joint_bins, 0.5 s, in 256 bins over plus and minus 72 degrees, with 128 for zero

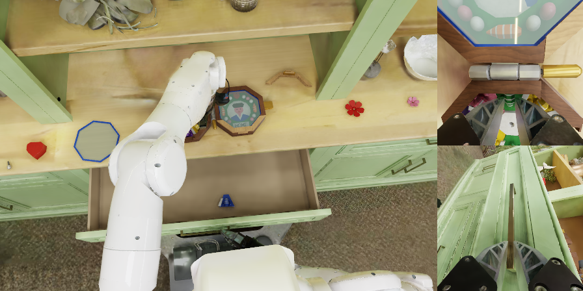R joints -96 -49 12 -78 -53 6 -48, 212 -1 66, 63 75 -19, 29 0 96, 9. L joints -8 -101 65 -37 -71 26 -58, 568 48 222, 10 8 -99, -99 0 -10, 12. Camera 89 35 1233, 34 -4 -94, -11 -99 0

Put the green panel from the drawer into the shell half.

134 127 130 130 130 123 132 0 127 128 128 127 128 128 128 67
